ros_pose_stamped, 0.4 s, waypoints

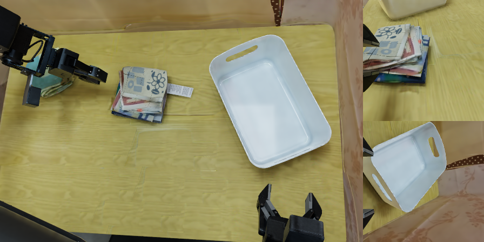R 249 -229 198, 81 13 -58, 15 -99 -1, 72. L 367 306 104, 13 -67 -73, -13 72 -68, 34. Camera 202 -126 871, 16 22 -96, 37 -92 -15
right_pose: {position: {x: 0.2490, y: -0.2291, z: 0.1981}, orientation: {x: -0.885, y: -0.066, z: -0.459, w: 0.038}}
right_gripper: {position: 0.0717}
left_pose: {position: {x: 0.3674, y: 0.3061, z: 0.1038}, orientation: {x: -0.082, y: 0.927, z: -0.363, w: 0.035}}
left_gripper: {position: 0.0337}

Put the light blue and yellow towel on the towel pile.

right_pose: {position: {x: 0.2491, y: -0.2292, z: 0.1982}, orientation: {x: -0.885, y: -0.066, z: -0.459, w: 0.038}}
right_gripper: {position: 0.0719}
left_pose: {position: {x: 0.3655, y: 0.3075, z: 0.1133}, orientation: {x: -0.081, y: 0.926, z: -0.366, w: 0.034}}
left_gripper: {position: 0.0349}
